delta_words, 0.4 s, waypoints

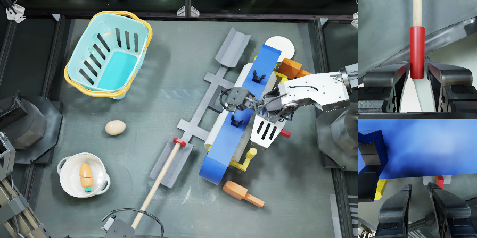R 214 760 256, 3 100 0, 48 -2 88, 23. L -150 792 -33, 15 94 31, 89 1 -46, 20. Camera 855, -1 93 36, 100 1 0

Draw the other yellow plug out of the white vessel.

R left 20 up 4 near 31 tipleft 2 open 1 L right 0 tipaway 0 close 20
